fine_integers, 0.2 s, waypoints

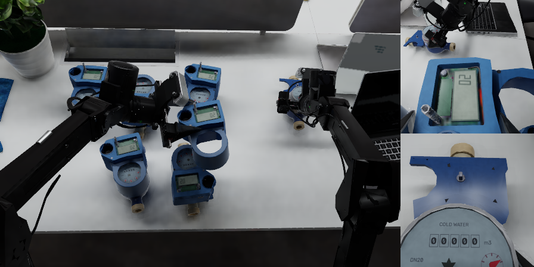R 584 -312 58, 62 -1 -79, -3 -100 -1, 87. L 412 2 228, 18 -90 -39, -98 -20 1, 69. Camera -1 0 871, 50 -2 -87, 3 -100 4
58407,-31218,5818,29683,-428,10273,8736,41210,161,22773,16827,-13573,10969,6897

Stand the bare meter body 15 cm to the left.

58925,-31257,5700,29576,-423,10471,5816,41228,159,22793,16826,-13557,10966,4788
